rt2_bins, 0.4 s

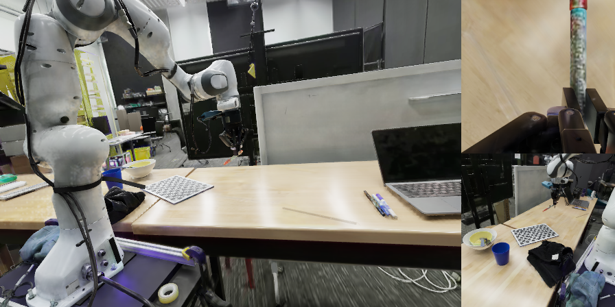R 469 -275 153, -4 -6 -100, 83 -55 0, 11. Camera -380 -594 367, 90 37 -23, 35 -93 -12

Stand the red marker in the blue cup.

0 139 216 144 103 142 180 255
